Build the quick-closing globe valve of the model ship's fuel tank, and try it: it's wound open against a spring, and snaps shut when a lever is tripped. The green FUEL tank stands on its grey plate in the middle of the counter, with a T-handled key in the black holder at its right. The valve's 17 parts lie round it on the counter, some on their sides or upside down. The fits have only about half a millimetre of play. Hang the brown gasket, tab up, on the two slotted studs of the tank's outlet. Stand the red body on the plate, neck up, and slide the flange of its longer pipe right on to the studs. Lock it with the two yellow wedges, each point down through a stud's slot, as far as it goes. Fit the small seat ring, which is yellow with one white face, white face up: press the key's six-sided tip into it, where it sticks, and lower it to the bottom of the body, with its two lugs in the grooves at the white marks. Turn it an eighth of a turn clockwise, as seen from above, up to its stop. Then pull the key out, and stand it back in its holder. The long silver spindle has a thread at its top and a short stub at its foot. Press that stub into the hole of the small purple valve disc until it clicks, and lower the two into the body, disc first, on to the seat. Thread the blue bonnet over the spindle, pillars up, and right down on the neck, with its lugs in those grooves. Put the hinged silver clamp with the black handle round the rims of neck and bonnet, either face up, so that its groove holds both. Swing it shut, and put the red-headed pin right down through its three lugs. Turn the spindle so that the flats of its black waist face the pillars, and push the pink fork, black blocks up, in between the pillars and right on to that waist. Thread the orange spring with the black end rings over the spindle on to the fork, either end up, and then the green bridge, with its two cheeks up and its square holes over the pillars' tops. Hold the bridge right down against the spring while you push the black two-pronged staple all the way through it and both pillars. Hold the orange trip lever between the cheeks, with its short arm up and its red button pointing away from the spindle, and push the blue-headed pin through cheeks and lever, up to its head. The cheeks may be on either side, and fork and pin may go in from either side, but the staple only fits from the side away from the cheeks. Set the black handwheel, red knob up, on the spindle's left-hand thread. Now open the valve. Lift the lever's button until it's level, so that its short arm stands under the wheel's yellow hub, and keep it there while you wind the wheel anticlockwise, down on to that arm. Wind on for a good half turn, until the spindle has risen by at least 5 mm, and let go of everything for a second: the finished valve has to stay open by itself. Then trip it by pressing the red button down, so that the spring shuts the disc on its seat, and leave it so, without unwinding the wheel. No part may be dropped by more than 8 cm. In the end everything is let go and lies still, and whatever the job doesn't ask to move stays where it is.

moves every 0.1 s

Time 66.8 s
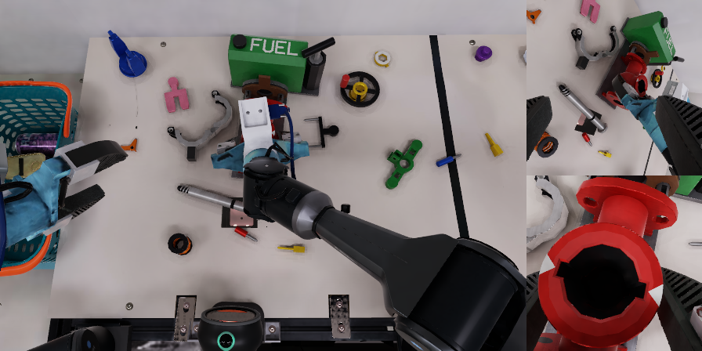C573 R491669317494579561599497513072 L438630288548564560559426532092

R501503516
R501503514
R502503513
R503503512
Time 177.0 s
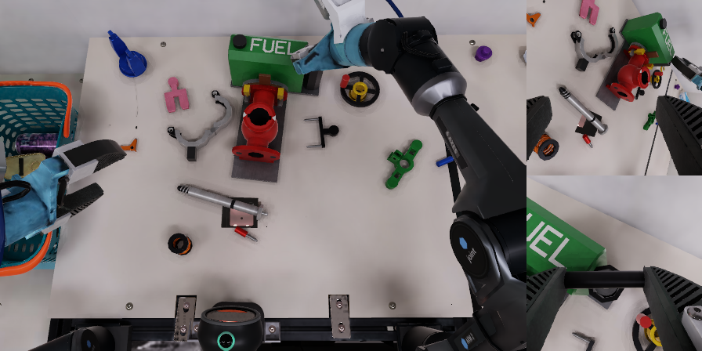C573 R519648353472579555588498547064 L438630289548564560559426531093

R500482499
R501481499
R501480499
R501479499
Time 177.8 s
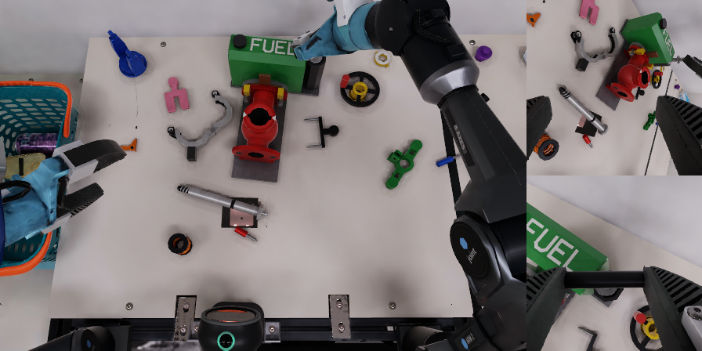C573 R518639353472579554588499547064 L438630289548564560559426531093

R512479498502504500490
R516481498502505500490
R519484498502506500490
R521486498503507500490
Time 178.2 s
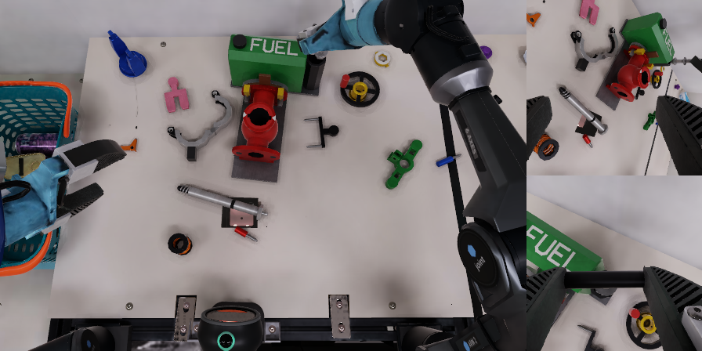C573 R521635352474578556590499544064 L438630289548564560559426531093

R527487495503509500490
R532489494504511500490
R541491494504514500490
R547492494505516500490
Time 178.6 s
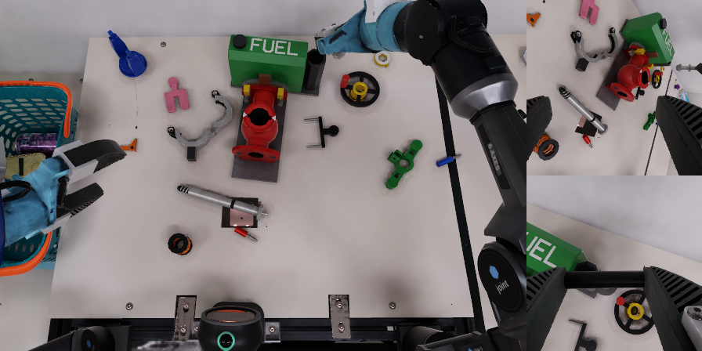C573 R530633350480577561594498533064 L438630289548564560559426531093

R544494495505515500490
R541505499503515499490
R539515503501514499490
R539523505500514499490
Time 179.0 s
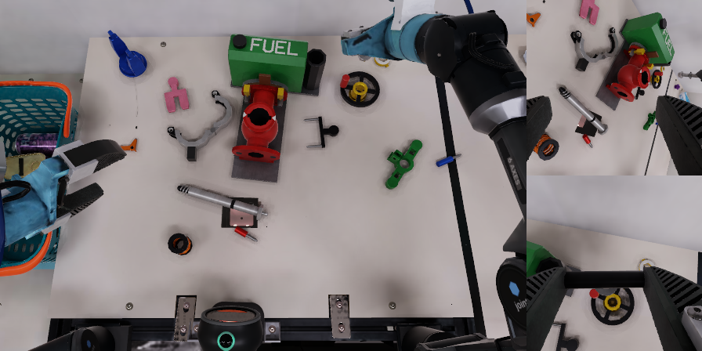C573 R542635350490575565598497518064 L438630289548564560559426531093

R530517504500510499490
R526522505499509499490
R524527506498508499490
R524530506498508499490
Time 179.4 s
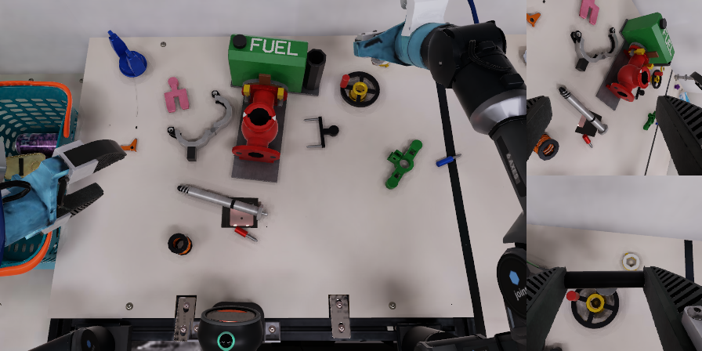C573 R549642352497576565600497509064 L438630289548564560559426531093

R523529504497507499490
R516518502498505499490
R514514502499504499490
R513512501499504499490
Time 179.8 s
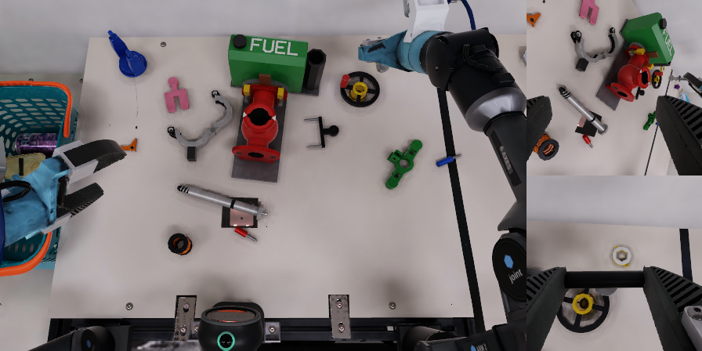C573 R553647353500578563600496504064 L438630289548564560559426531093

R513513501499504499490
R513514500499503499490
R512513500499503499490
R511512500499503500490
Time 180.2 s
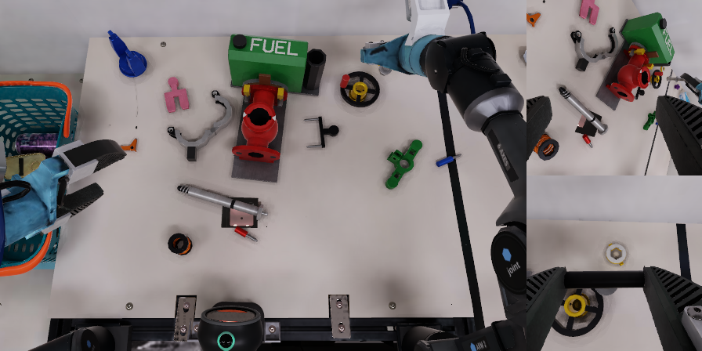C573 R555651353502578563600496502064 L438630289548564560559426531093

R511511500499503500490
R511511500499503499490
R509509500
R507507499
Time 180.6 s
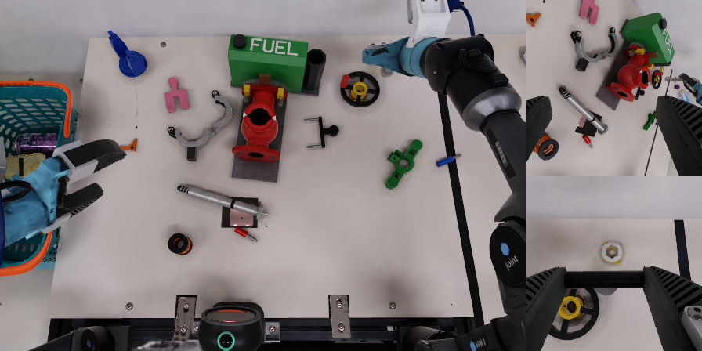C573 R557653353503578562600497500064 L438630289548564560559426531093

R506504499
R506503499
R506503499
R506503499
R505503499
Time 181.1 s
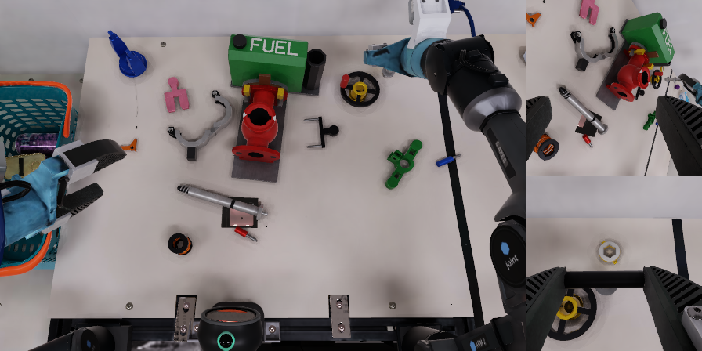C573 R558653353504578562600496499064 L438630289548564560559426531093

R503502499
R501501500
R500501500
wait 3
R500499505
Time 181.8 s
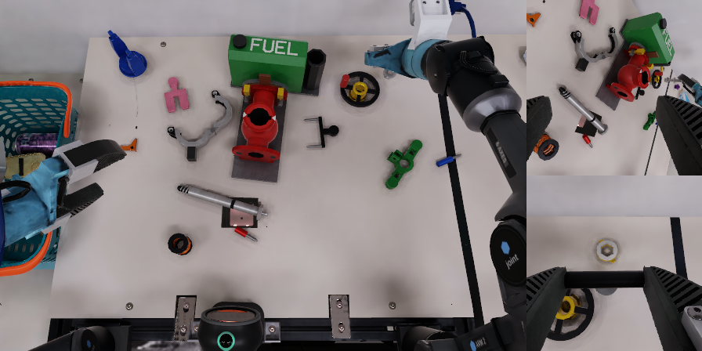C573 R558654353504579562600496499064 L438630289548564560559426531093

R500499510
R501497516
R501494519
R501494521
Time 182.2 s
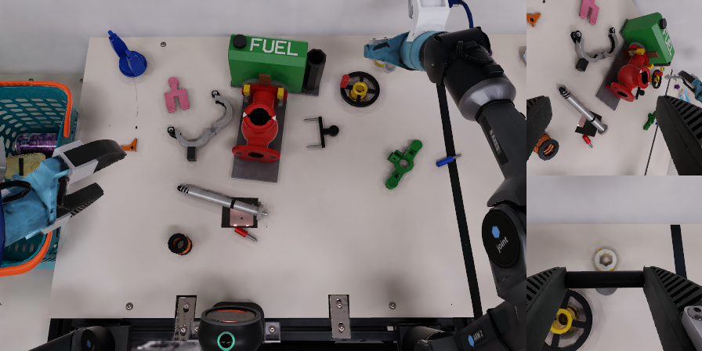C573 R559654358505579562600495498064 L438630289548564560559426531093

R500495521
R499496514
R499496513
R499496512499500501490
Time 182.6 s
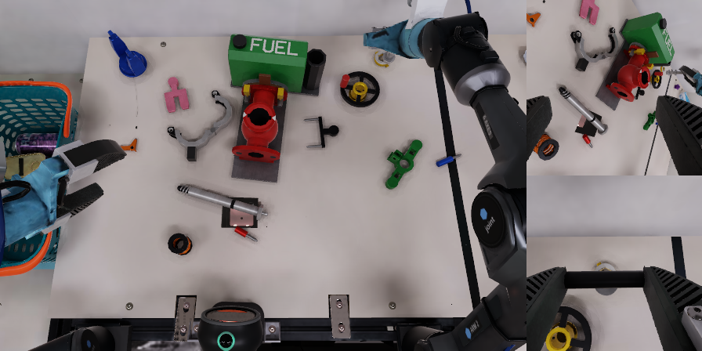C573 R559655363505579562600495498064 L438630289548564560559426531093

R499496513
R499496509
R499499506
R499501505
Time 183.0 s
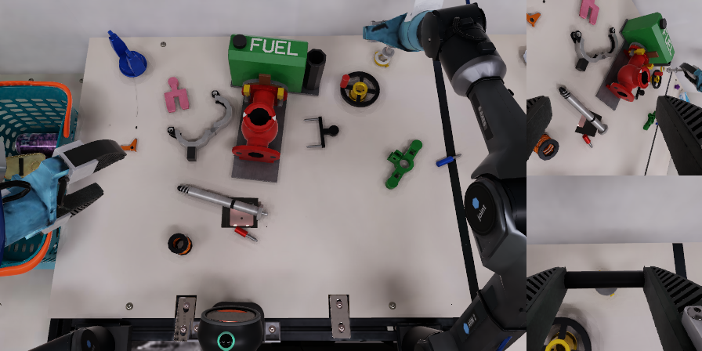C573 R559655366505579561600495498064 L438630289548564560559426531093

R499503505
R499503506
R498501506
R498497505
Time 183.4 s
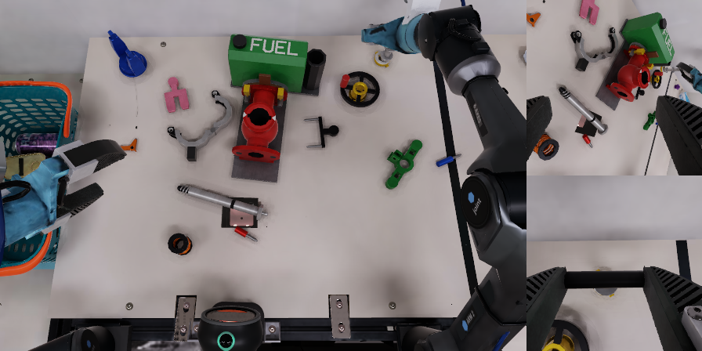C573 R559659367505580559600495498064 L438630289548564560559426531093

R498494505
R498492504
R498492504
R498492504
R498492504
